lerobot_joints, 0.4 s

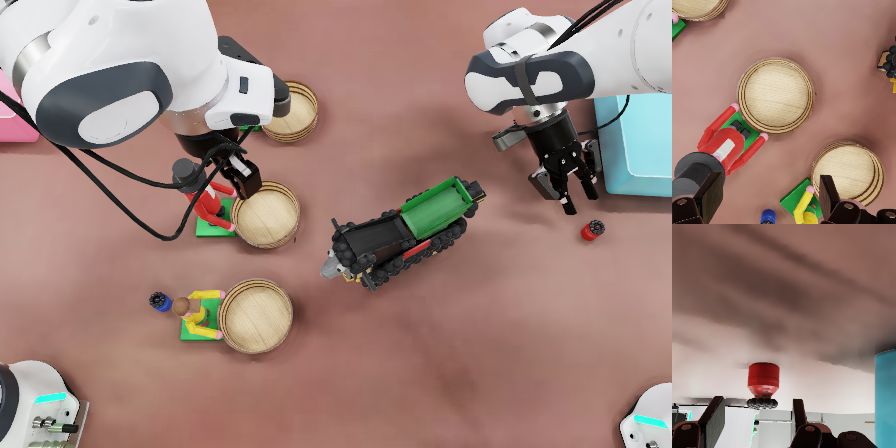R joints 30 46 -8 -97 -5 85 -10, 380 -412 49, -71 -49 -50, 57 -82 -1, 49. L joints -73 -10 23 -135 5 124 -10, 315 179 252, -1 2 -100, -67 -74 -1, 68. Camera -4 -1 896, 36 3 -93, 3 -100 -2
{"right_j1.pos": 30.3, "right_j2.pos": 46.0, "right_j3.pos": -8.2, "right_j4.pos": -97.3, "right_j5.pos": -5.0, "right_j6.pos": 84.6, "right_j7.pos": -10.1, "right_grip.pos": 56, "left_j1.pos": -73.0, "left_j2.pos": -9.9, "left_j3.pos": 23.2, "left_j4.pos": -135.2, "left_j5.pos": 4.9, "left_j6.pos": 124.0, "left_j7.pos": -10.0, "left_grip.pos": 78}

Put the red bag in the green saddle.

{"right_j1.pos": 29.9, "right_j2.pos": 45.6, "right_j3.pos": -8.6, "right_j4.pos": -102.1, "right_j5.pos": -4.3, "right_j6.pos": 88.2, "right_j7.pos": -9.5, "right_grip.pos": 56, "left_j1.pos": -73.0, "left_j2.pos": -9.9, "left_j3.pos": 23.2, "left_j4.pos": -135.2, "left_j5.pos": 4.9, "left_j6.pos": 124.0, "left_j7.pos": -10.0, "left_grip.pos": 78}
